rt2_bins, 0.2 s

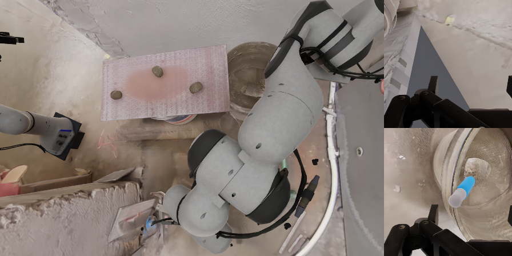R 621 -606 374, -8 27 -96, -24 93 28, 89. L 350 529 515, 48 -1 -88, 0 100 -1, 89. Camera 216 -520 1168, 7 24 -97, 38 -90 -20

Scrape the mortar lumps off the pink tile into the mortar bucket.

0 128 128 128 127 127 127 0 128 128 128 128 128 128 0
